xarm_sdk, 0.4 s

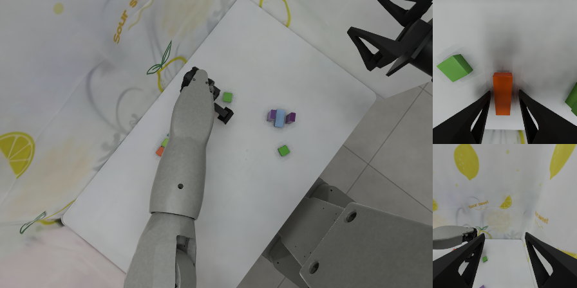R 354 -328 437, 99 1 -11, 1 -100 0, 74. L 553 -106 14, -1 0 -100, -2 100 0, 52. Camera 406 17 839, 4 -6 -100, -79 -61 0
right.set_servo_cartesian([354.4, -328.5, 436.6, -179.9, -84.0, 0.7])
right.set_gripper_position(703)
left.set_servo_cartesian([553.4, -105.8, 14.0, 180.0, -0.3, -178.8])
left.set_gripper_position(487)

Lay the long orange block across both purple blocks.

right.set_servo_cartesian([354.5, -328.5, 436.8, -179.9, -84.0, 0.7])
right.set_gripper_position(708)
left.set_servo_cartesian([554.7, -107.2, 13.3, 180.0, 0.2, -179.0])
left.set_gripper_position(0)
